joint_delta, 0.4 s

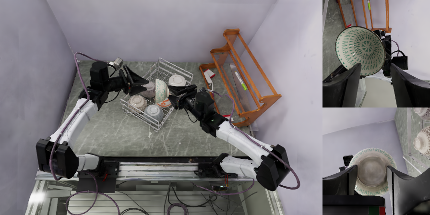R joints 39 63 43 10 8 97, 300 -46 290, 84 51 -18, -20 -1 -98, 52. L joints -14 73 64 -8 47 -68, 299 77 339, 44 -88 -18, -6 -23 97, 53. Camera -189 29 957, 52 -4 -86, 0 -100 4

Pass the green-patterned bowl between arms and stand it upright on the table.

R499506500499498500459 L494498499505495497499
